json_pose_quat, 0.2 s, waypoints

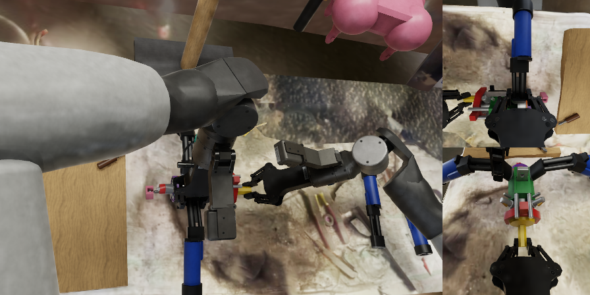R 393 -98 24, 1 71 -71, 100 -1 0, 17. L 352 41 76, -23 0 -97, 2 100 0, 31. Camera 154 193 707, 43 -30 -85, -11 -95 28
{"right": {"position": [0.393, -0.098, 0.024], "rotation": [0.270, -0.658, -0.648, -0.272], "gripper": 0.017}, "left": {"position": [0.352, 0.041, 0.076], "rotation": [0.115, -0.008, -0.993, -0.002], "gripper": 0.031}}

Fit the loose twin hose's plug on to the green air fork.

{"right": {"position": [0.393, -0.097, 0.024], "gripper": 0.000}, "left": {"position": [0.355, 0.041, 0.074], "rotation": [0.114, -0.007, -0.993, 0.000], "gripper": 0.000}}
